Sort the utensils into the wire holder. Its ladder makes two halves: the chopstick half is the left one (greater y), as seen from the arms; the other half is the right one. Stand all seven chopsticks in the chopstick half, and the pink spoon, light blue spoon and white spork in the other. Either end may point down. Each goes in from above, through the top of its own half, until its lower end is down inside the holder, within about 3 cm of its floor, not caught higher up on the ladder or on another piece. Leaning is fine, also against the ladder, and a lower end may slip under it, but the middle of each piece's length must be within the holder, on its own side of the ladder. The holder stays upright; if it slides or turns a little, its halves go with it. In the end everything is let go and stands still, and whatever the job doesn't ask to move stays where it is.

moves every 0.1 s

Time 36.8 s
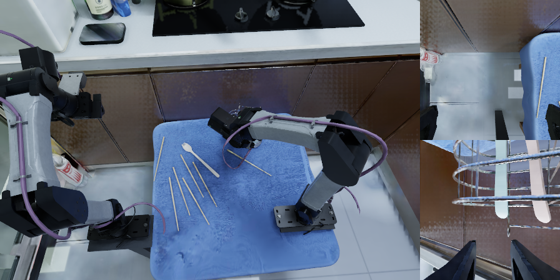C558 R539665379549545575416500555028 L402637362497589545600500506090

R511501467496520531500
R516507460495525538500
R514513460496529543500
R512520461495531545500
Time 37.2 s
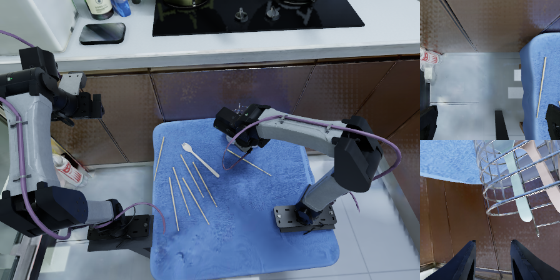C558 R543667370545563563433477571028 L402637362497589545600500506090

R510531465494533545500
R507539468492534544500
R501542472493534545500
R494542476494535546500
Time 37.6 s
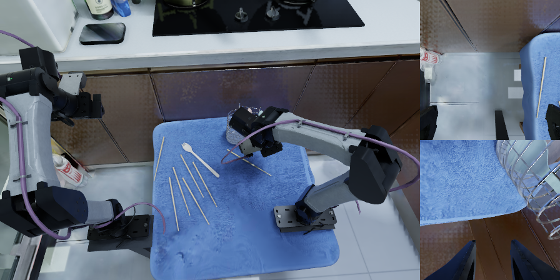C558 R549678361536582544471465589028 L402637362497589545600500506090

R490540479495535547496
R485538482496535547500
R483536483496535547500
R480535484497534547500
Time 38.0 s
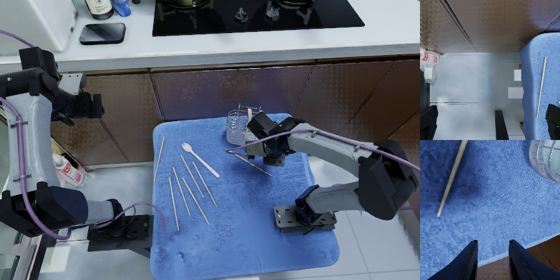C558 R553692353516595528517469594025 L402637362497589545600500506090

R478529488497531544500
R476523491498528541500
R475514497499522535500
R476509499500518530500
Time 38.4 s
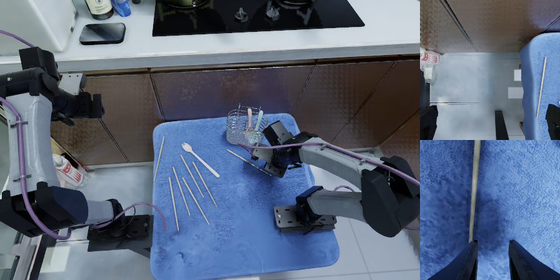C558 R552702347494597522549484585025 L402637362497589545600500506090

R479501503501511522500
R482496506502507516500
R484493507503504512500
R487493506503503510500
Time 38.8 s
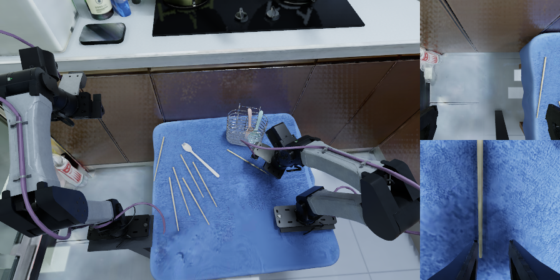C558 R550704347487597522556489582025 L402637362497589545600500506090

R489494505502502509500
R490495504502501508500
R490495503502501507500
R490495503502501507500
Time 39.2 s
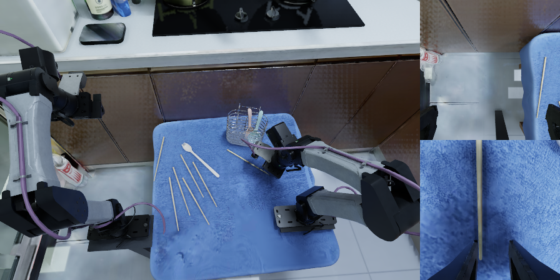C558 R549703347485596522557490582025 L402637362497589545600500506090

R491496503502501507500
R491495503502501507500
R491495503502501507500
R490495503502501507500
R491495503502501506500
R491495503502501506500
R491495503502501506500
R491495503502501506500
R491495504502501506500
R492496503501501506500
R493497502501500505500
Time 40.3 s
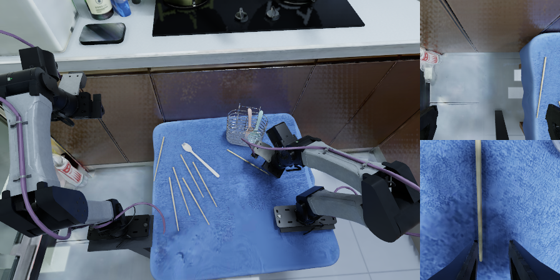C558 R549703347484596523558490581025 L402637362497589545600500506090

R493497502501500505500
R493497502501500505500
R493497502501500505500
R493497502501500505500
R493497502501500505500
R494497502501500504500
R494499500500500504500
R495502499498501503500
R496504497497501503500
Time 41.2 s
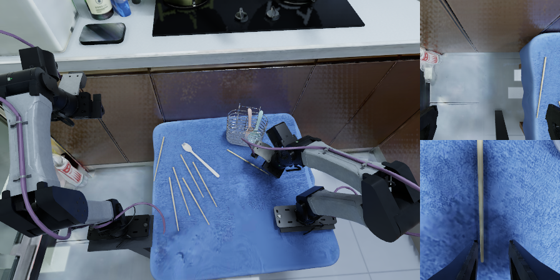C558 R549703347484596522558491581025 L402637362497589545600500506090

R496506496495501502500
R496506495495501502500
R496506495495501502500
R497505495495501502500
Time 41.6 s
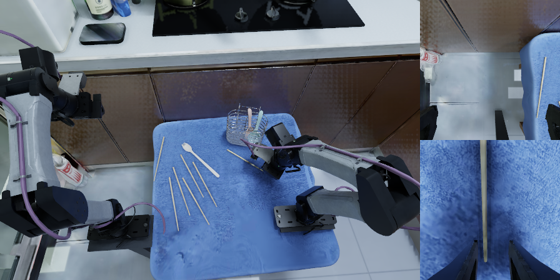C558 R549705346486597518558493581025 L402637362497589545600500506090

R497506494495501502500
R497505495495501502500
R497506494495501502500
R497507494495501502500
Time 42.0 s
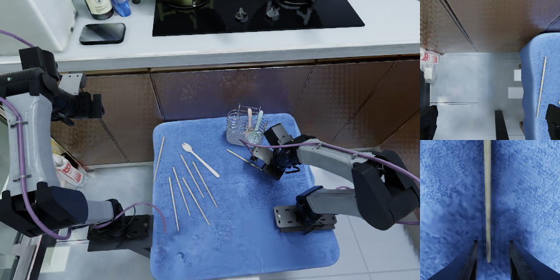C558 R550707345488598514558495581025 L402637362497589545600500506090

R497505495495501502500
R497506494495501501500
R498506494495501501500
R497505495495501502500
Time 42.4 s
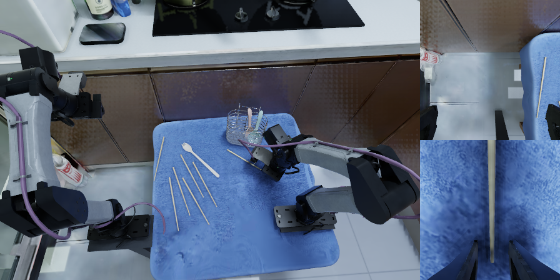C558 R550709344489599511558497581025 L402637362497589545600500506090

R500500500500500500500
hold
R500499500
R501498500
R500497500
R500497499
R499497500500500500475
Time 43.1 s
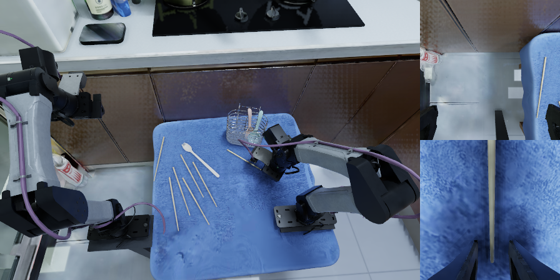C558 R550709343490599511558497581018 L402637362497589545600500506090

R499497500500500501475
R499497501501501501491
R499497501
R499497501
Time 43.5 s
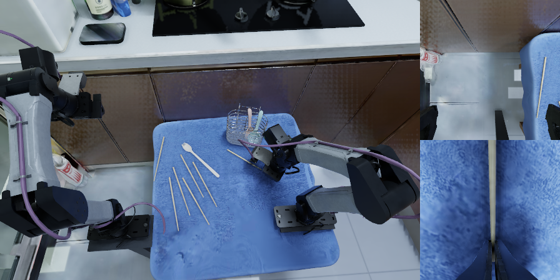C558 R551709344490599511558497581002 L402637362497589545600500506090

R499497501
R499487500
R498475500500499500499
R494456504504491494499
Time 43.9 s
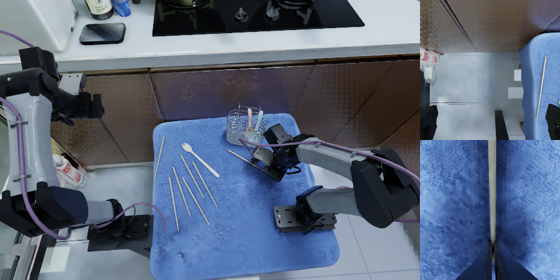C558 R551706343491599510558497582002 L402637362497589545600500506090

R489442508507483488499
R486431515510474481499
R490427518511470474499
R494426525513469468499
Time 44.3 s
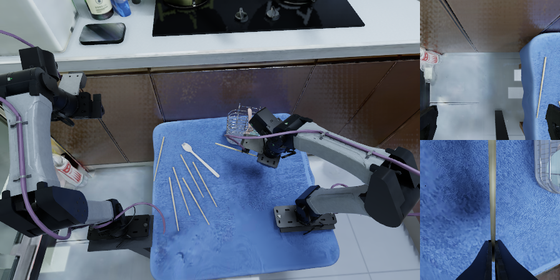C558 R542684350500597523533478592002 L402637362497589545600500506090

R497427529514468464499
R499427533515468461499
R499425535515468460499
R498423537516468459499
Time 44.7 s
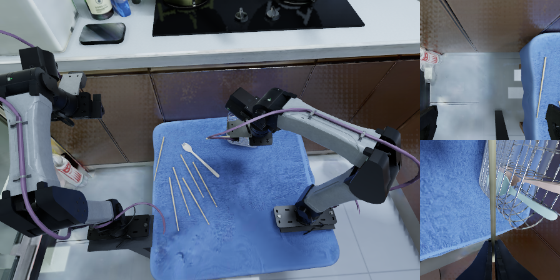C558 R535660362518588543492457590002 L402637362497589545600500506090

R497421538517468459499
R496420538517468458499
R493419539517469456499
R490421538516470454499
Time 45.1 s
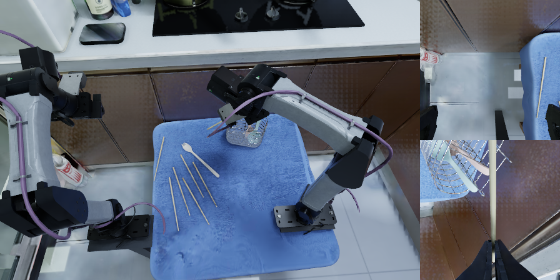C558 R529636374528569566450451572002 L402637362497589545600500506090

R487423537515472452499
R485435534512476449499
R483445531510481447499
R482464526507487448499
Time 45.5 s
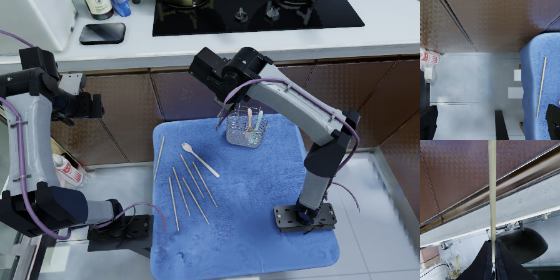C558 R522620384533548581421468552002 L402637362497589545600500506090

R483478521506491451499
R488486515505495459499
R491489511505497467499
R495489507505499479499
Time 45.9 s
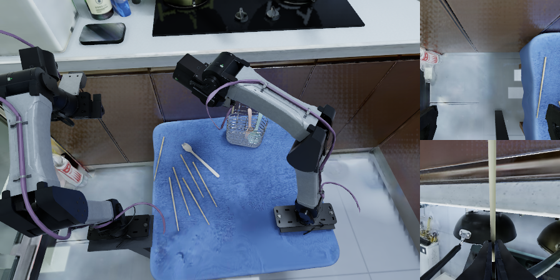C558 R516617389542530586410501543002 L402637362497589545600500506090

R497490504505500487499
R498491501504500492499
R498493501503500494499
R498495501503500496499
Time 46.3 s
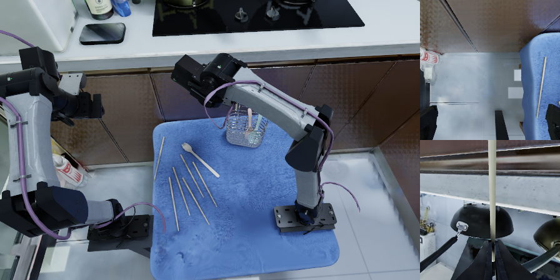C558 R516616390543525587410508543002 L402637362497589545600500506090

R498495501502500496499
R498496501502500497499
R499496500502501497499
R499496500502501497499
